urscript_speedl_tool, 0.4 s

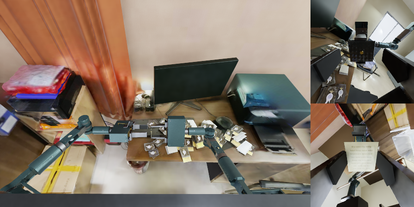R -4 666 363, -100 2 0, 1 83 -56, 51. L -49 659 365, 100 0 0, 0 -56 -83, 74. Base. Camera 876, 0 77 63, 100 -1 0

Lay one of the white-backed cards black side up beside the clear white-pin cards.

speedl(in_tool([0.000, 0.000, 0.000, 0.00, 0.00, 0.00]), a=5) # right
rq_move(107) # right
speedl(in_tool([-0.013, -0.001, 0.055, 0.00, 0.00, -0.02]), a=5) # left
rq_move(29) # left
set_base([0.000, 0.000, 0.000])
